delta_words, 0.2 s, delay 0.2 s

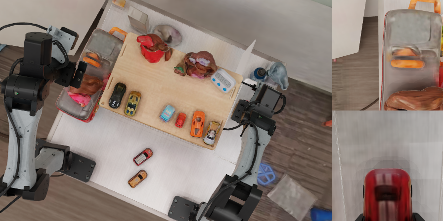R 241 1524 86, -1 98 21, 91 9 -40, 28. L -256 1254 206, 19 89 42, 92 -1 -39, 98. Camera 1567, 0 100 6, 100 0 0

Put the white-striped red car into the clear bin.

R left 2 down 1 tipleft 1 close 28 L right 0
